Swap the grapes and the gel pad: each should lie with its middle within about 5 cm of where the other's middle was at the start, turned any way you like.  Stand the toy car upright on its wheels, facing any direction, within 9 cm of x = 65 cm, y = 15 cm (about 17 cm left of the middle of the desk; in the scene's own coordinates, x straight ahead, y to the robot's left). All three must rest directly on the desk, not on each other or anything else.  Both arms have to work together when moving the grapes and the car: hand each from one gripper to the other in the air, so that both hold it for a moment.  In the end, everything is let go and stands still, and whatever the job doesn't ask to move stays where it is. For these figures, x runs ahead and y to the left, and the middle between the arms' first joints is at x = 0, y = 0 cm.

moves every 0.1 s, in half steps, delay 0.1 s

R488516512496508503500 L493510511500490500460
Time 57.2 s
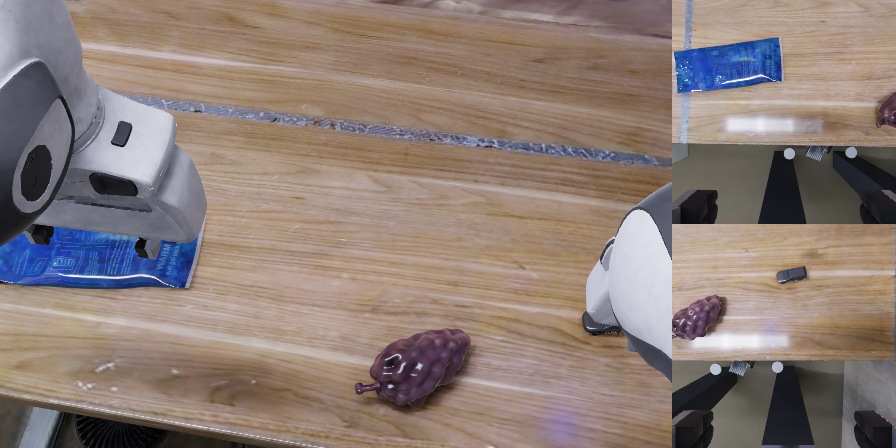C554 R574647322498600496598501482079e558558211 L453643345502600502599499484079e433559230

R475530524493516505500 L487520522500480500460
R452558545485528510500 L476538542500462500460
R435582566478538513500 L466554559498450500460
R419604584472546516500 L460570574496440501482
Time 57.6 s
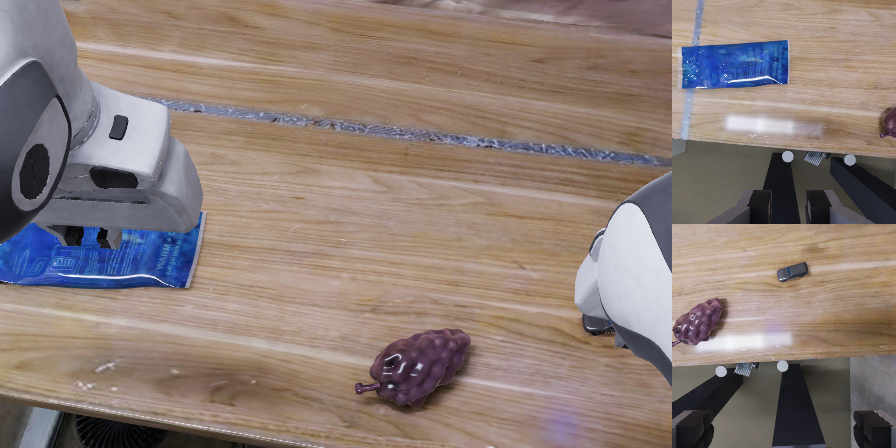C554 R571650324495600494597503474078e558557216 L451644348502600503600498494009e434558233

R413618597466550517500 L457578583496434501500
R410624604464552519500 L458580589494430501500
R408628608464554519500 L460582590494428501500
R408628608464556519500 L461580592496428499500
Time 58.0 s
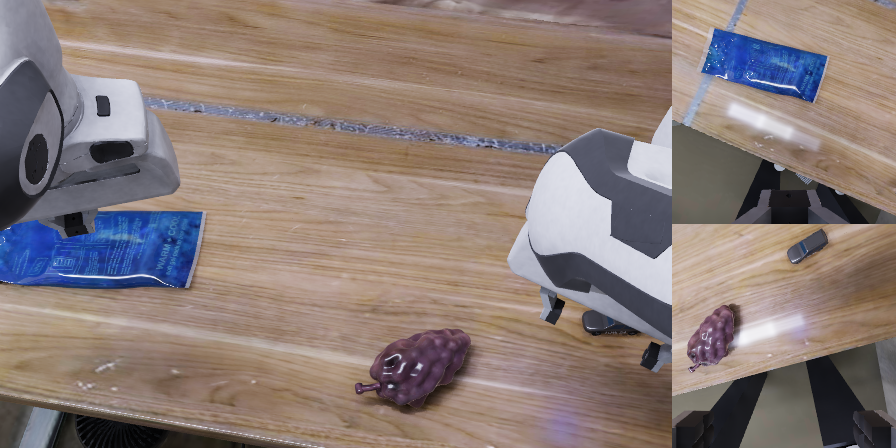C554 R559664335483597484587507451078e560552240 L444654357501600503596499527000e438554247

R408628608464556517500 L463580594496428499500
R412622603466552517500 L461582594496428499500
R415618599470550516500 L461582594496428499500
R429600585476542514500 L461584594496428499500
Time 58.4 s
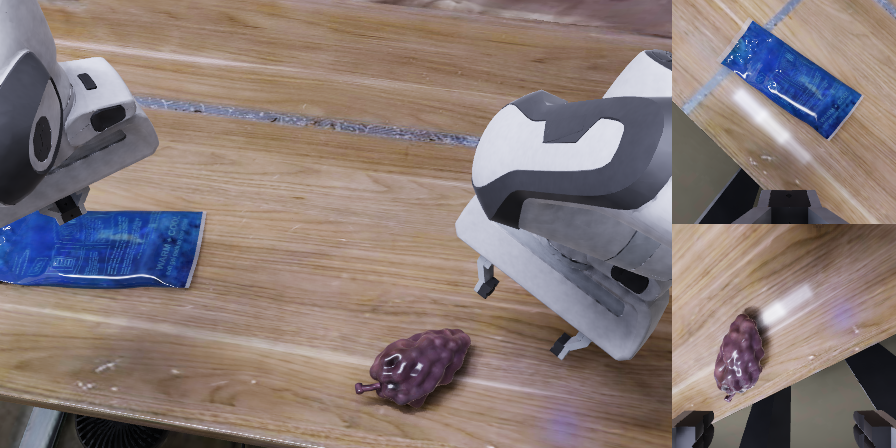C554 R547680347469592475570505429078e562556268 L438664369500600502581499559000e439552266

R441584571479536511500 L461584594498428498500
R461556550487524506500 L459584595498428500500
R474534532492514503500 L459584593498428500500
R485516520496508503500 L458582589498432500500
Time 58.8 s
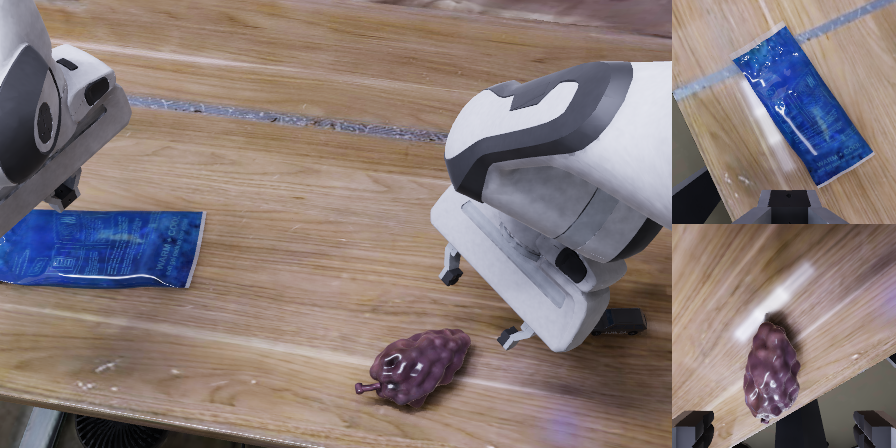C554 R540691356460587472558501419078e562563284 L432674381500600501554499584000e438555284

R488508512498506500500 L456578587498434500500
R489506508 L462568574498446500500
R489508506 L469556563498456500500
R488508504 L480540543500470500500
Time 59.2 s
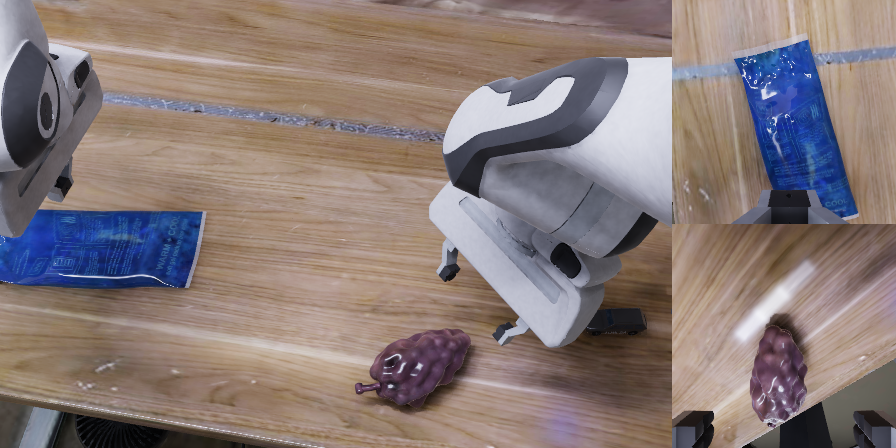C554 R539691357459587472557500418078e562564285 L426683391500600500527500596000e436560298

R488508504 L490524530500482500500
R488508504 L494514517500490500500
R488508504 L497508510500494500500
R488508504 L497508507
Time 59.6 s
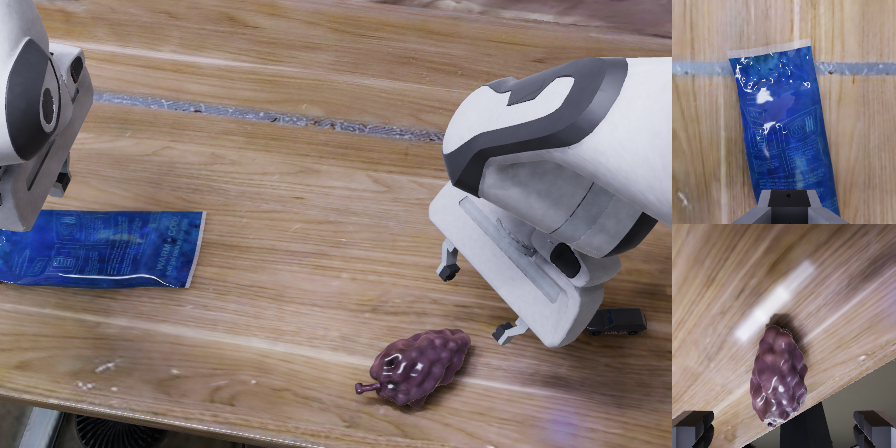C554 R539691357459587472557500418078e562564285 L425686395500600500518500598000e435562303

R490508503 L499508504
R495508505 L499508504
R499506504 L499508504
R501504504 L499508504
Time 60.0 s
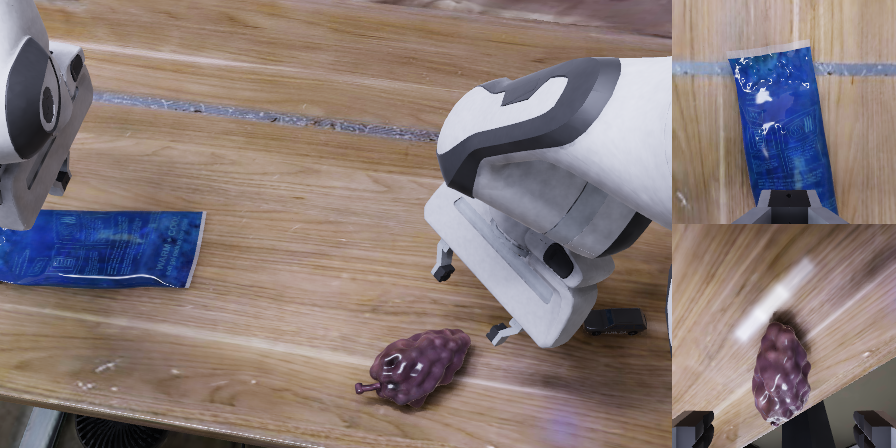C554 R538692357459587472556500417078e562564286 L425686395500600500518500598000e435562303

L499510504
L499510504
L499508504
L499508504
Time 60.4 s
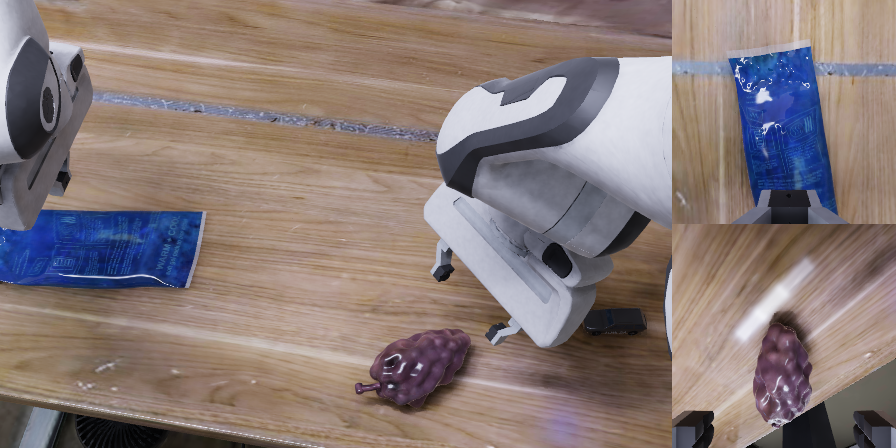C554 R538692358459587472556499417078e562564286 L425686395500600500518500598000e435562304

L499506504
L498506502
L498506502
L498506502
L498506502
L498506502
L500506502
L501506504
L503504504
hold
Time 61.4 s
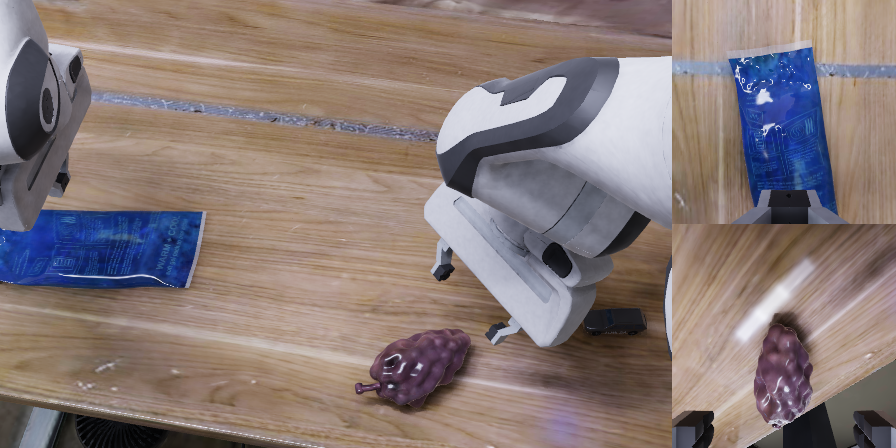C554 R538692358459587472556500417078e562564286 L424687395500600499517501599000e435563304

hold
hold
hold
hold
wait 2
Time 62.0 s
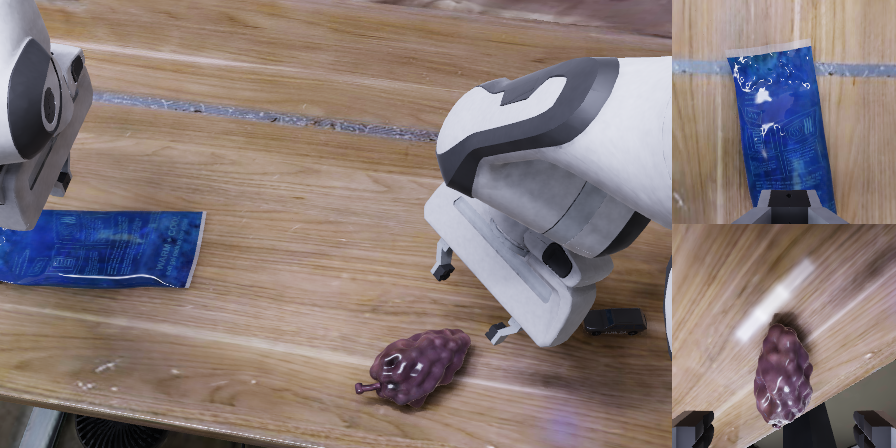C554 R538692358459587472556500417078e562565287 L425687395500600499517501599000e435563305

hold
R497524496
R493548495
R487572492
R480582487
R482564488
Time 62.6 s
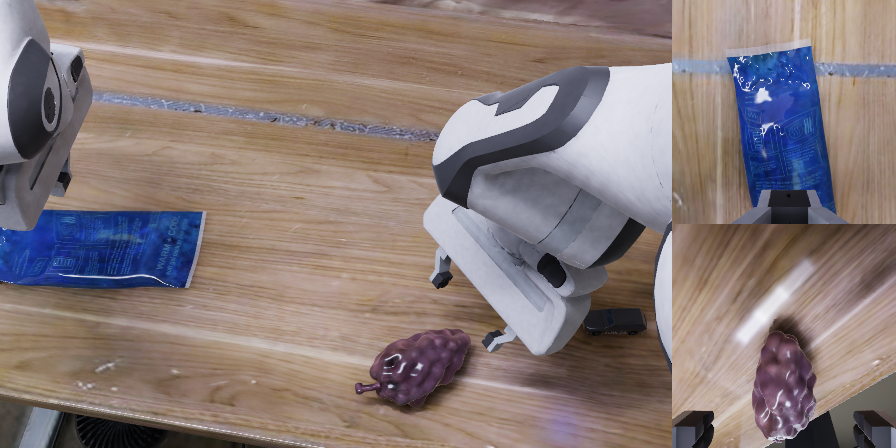C554 R537698358459587473554499416078e562567290 L425687395500600499516501599000e435563305

R480554487
R480540489
R480534491503496504500
R485522492502496502500
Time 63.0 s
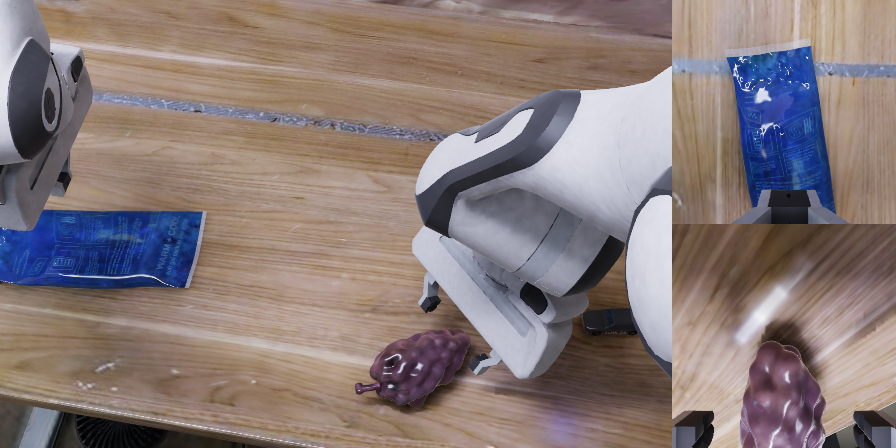C554 R535707356459587472554498416078e561571295 L425687395500600499516501599000e435563305

R487520492502494502500
R487518494502494502500
R487518494502496502500
R487518494
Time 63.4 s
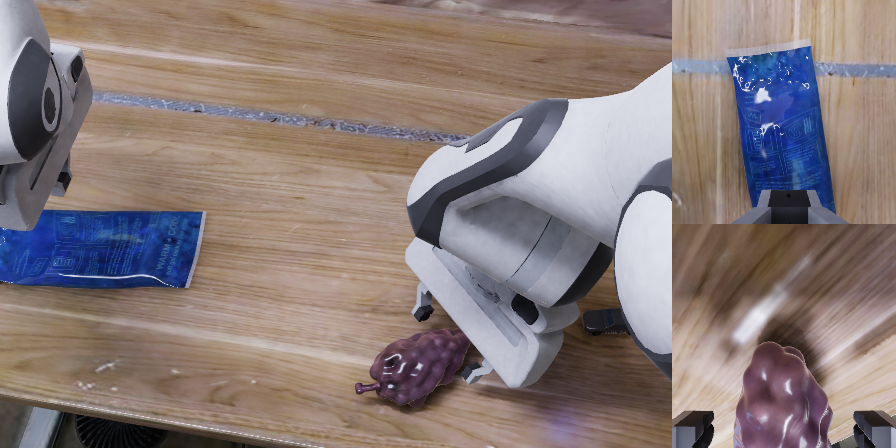C554 R533710355459586471554498416078e561572297 L425687395500600499516501599000e435563305

R487518494504496501500
R487518494504494501500
R489516493502494502500
R491510493
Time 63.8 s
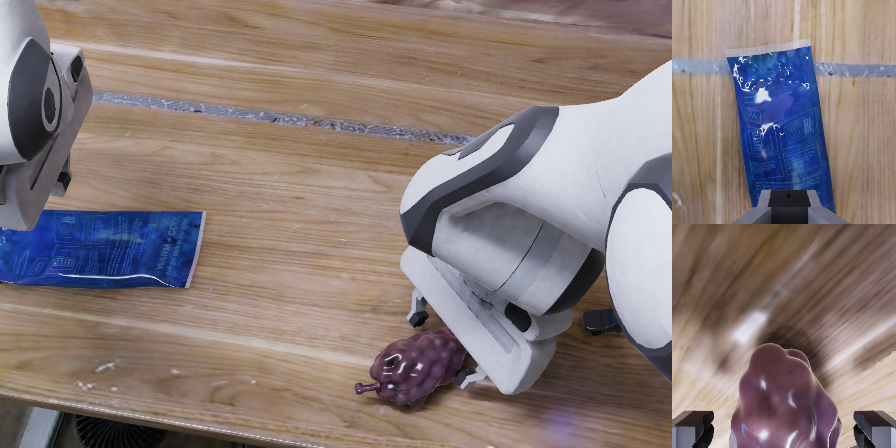C554 R532713354459587472554498416078e560573298 L425687395500600499516501599000e435563305

R493504497
R494502499
R494500501504496501500
R494500501504496501500
R494500499
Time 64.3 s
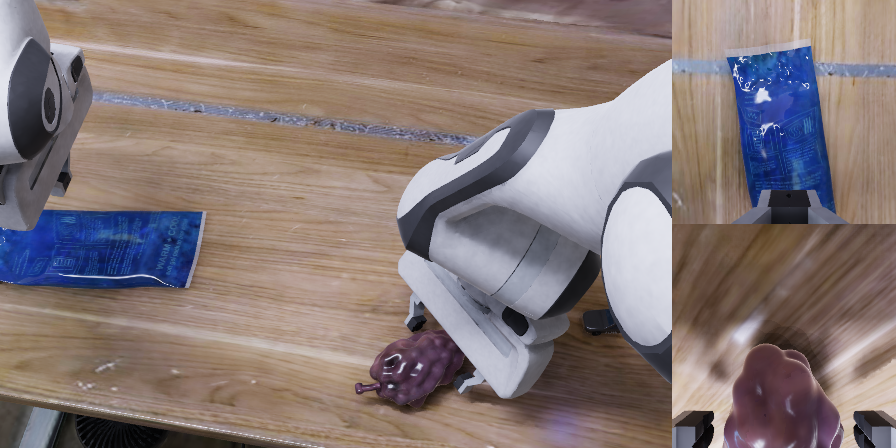C554 R532714354459587471554498416078e560574299 L425687395500600499516501599000e435563305

R496500499
R496500499
R495500497
R495500497
R495500497
R495500497
R495500497
R495500497
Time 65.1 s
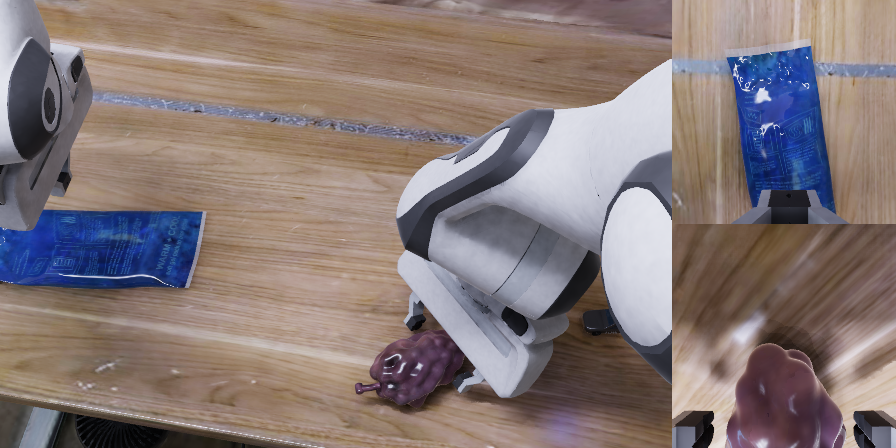C554 R531714354459587472555499416078e560574299 L425687395500600499516501599000e435563305

R497500496
hold
hold
hold
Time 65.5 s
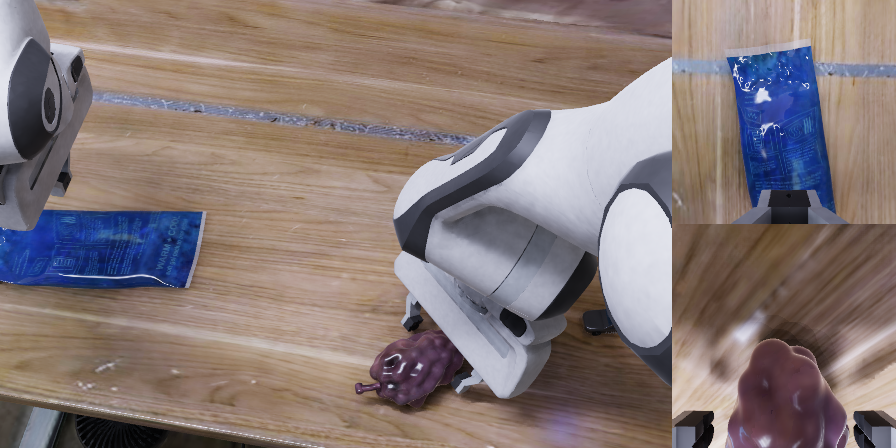C554 R531714354459587472556500417078e560574299 L425687395500600499516501599000e435563305

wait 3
R500498500500500500460 L496524499
R500498500500500500460 L492550499
R500498500500500500460 L486586500
R500498500500500500460 L480614501
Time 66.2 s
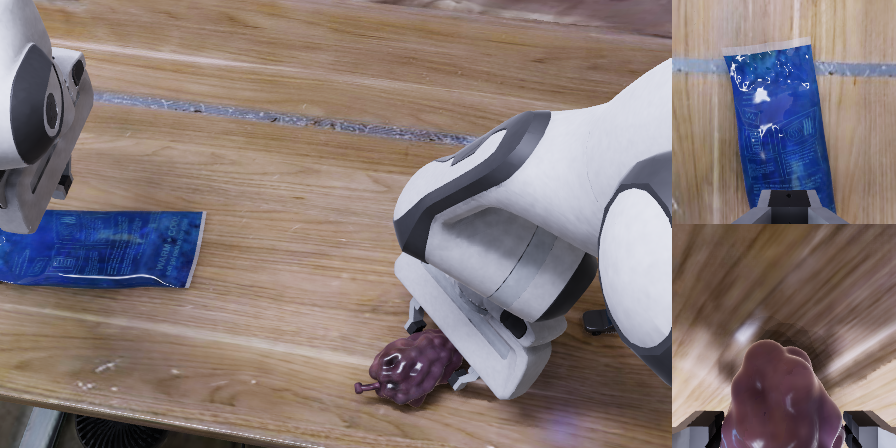C554 R531714354459587472556500417066e560574299 L424690396500600500517500599000e435564307

R500474500500500500460 L482616501
R500450500 L484606504
R508406501500504500490 L489582508
R516370496498508500490 L492560513
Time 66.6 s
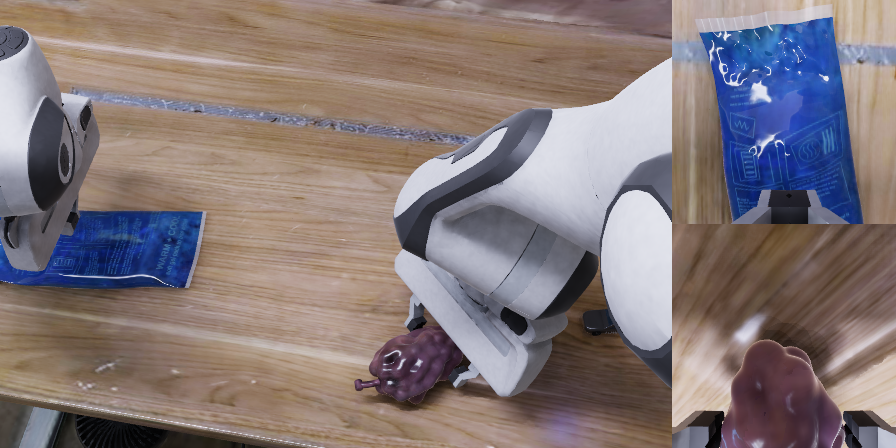C554 R531712354459587473556501417066e560572297 L423707394500600499516501599000e434571316

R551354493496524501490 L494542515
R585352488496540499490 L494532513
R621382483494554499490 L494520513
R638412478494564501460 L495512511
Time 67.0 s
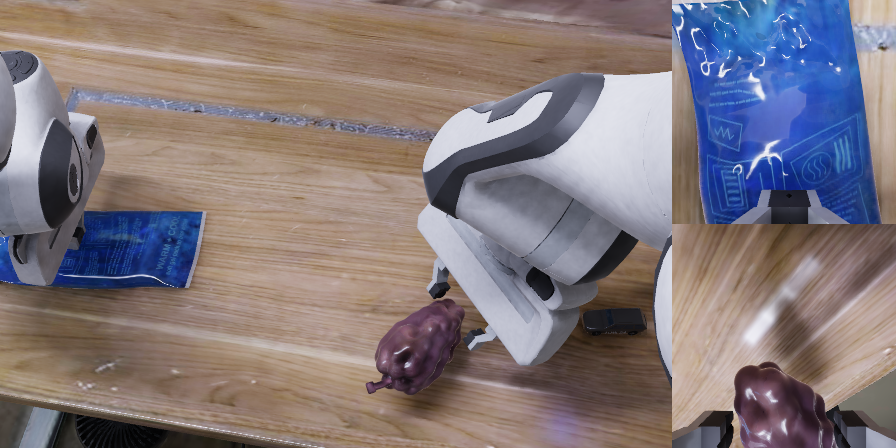C554 R537694357456587479546502411045e562564286 L422714394499600499517501599000e434575321

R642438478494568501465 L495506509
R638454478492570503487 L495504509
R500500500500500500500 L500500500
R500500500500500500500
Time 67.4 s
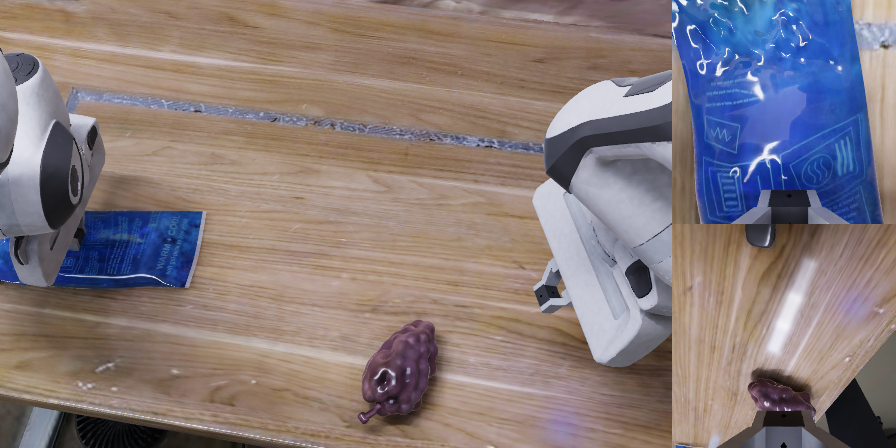C554 R558685356451587494518503402000e566558275 L422714395499600499517501599000e433576321

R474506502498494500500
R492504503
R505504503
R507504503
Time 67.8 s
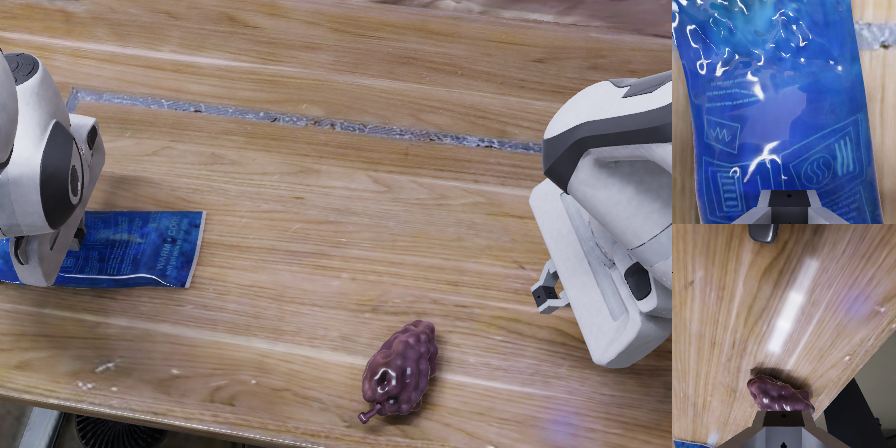C554 R556685356451587493521504402000e566558274 L422714395499600499517501599000e433576321

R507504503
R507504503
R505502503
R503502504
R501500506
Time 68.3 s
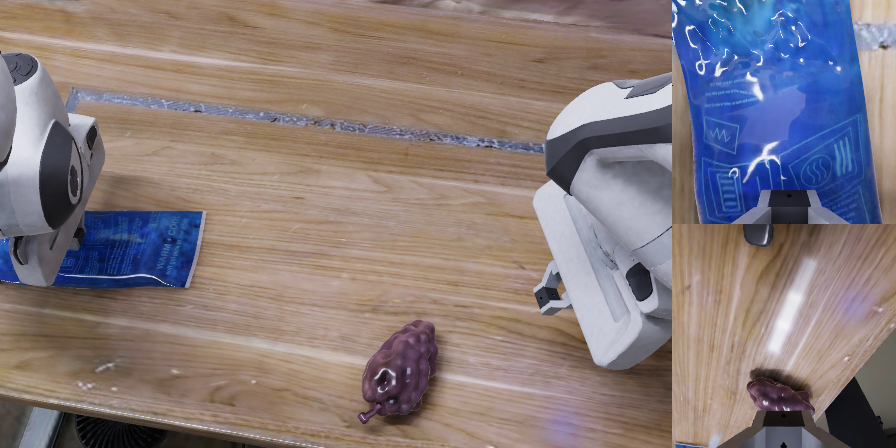C554 R556685355451587493519503402000e566558275 L422714395500600499517501599000e433576321

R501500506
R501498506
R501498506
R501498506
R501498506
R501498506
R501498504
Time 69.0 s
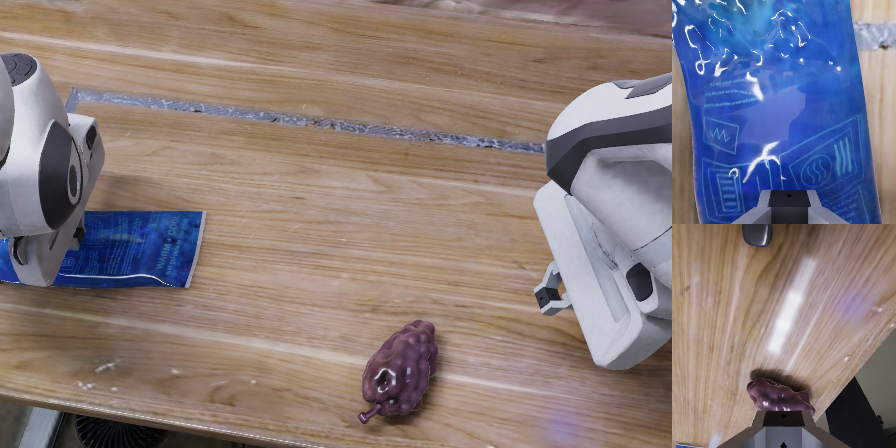C554 R556685355451587493518502402000e566558275 L422714395500600500517500599000e433576321

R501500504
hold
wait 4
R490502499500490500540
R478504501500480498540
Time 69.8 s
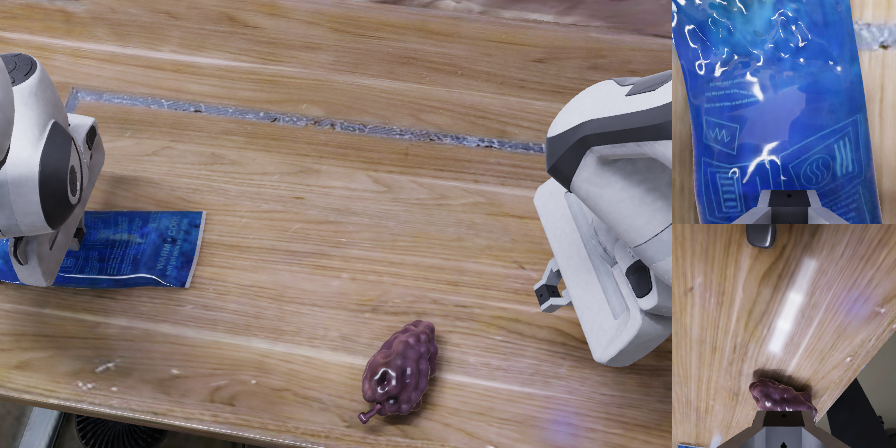C554 R557685356451587493518503402004e566559276 L422714395500600500517501599000e433576321

R460508504498464498540
R444512506498452500540
R435514509498444500533
R435516511498440502518
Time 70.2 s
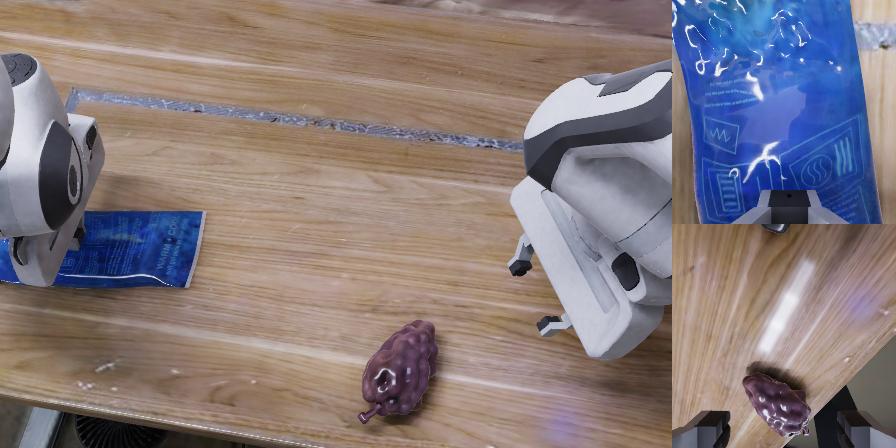C554 R552686357454588486532501405067e565560278 L422714395500600499517501599000e433576321

R435518511498438502500
R437518511498438502500
R439518513498438502500
R441516512496440503500
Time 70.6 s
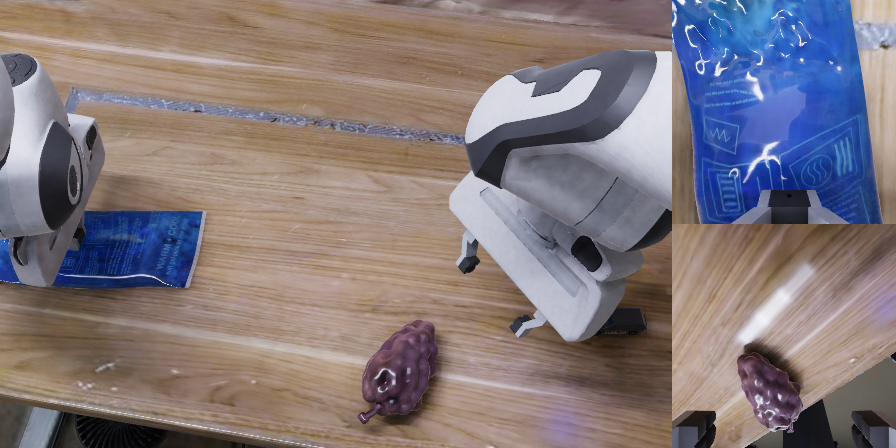C554 R542689358460588473557501418076e563563284 L422714395500600499517501599000e433576321

R457512510498454502500
R461510510498458502500
R467508507498462502500
R468506505498462502500
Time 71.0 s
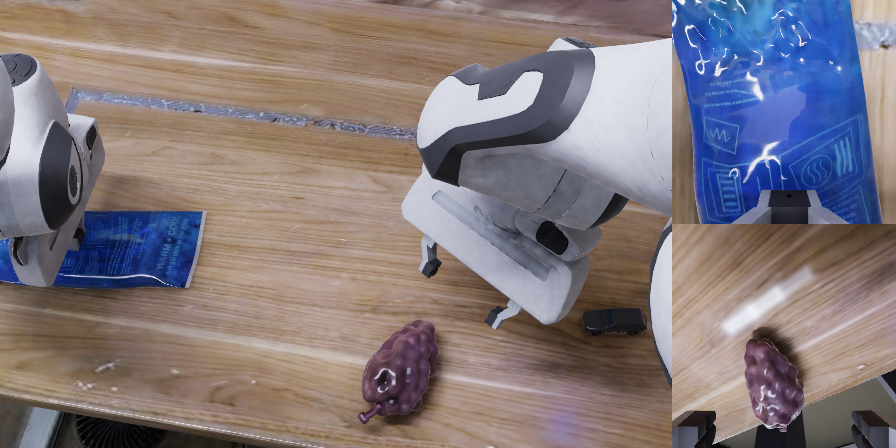C554 R535691360467587464573500432076e561566289 L422714395500600499517501599000e433576321

R472504504498468502500
R474504502498472502500
R478502501498474502500
R480502501498474500500
